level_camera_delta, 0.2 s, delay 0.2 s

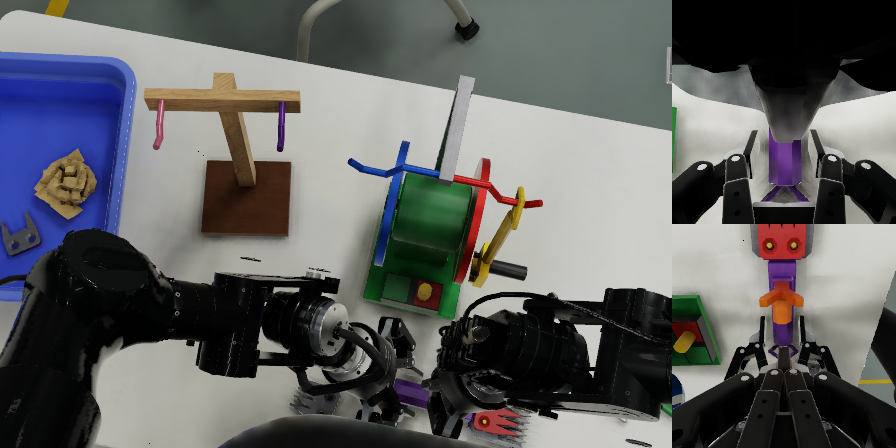R 112 922 151, -23 97 6, -26 0 -96, 0. L 93 1013 159, 49 86 -13, -26 1 -97, 48. Camera 1034, 0 93 36, 100 0 0

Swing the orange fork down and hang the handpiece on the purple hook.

R500500500 L501502499500500500495
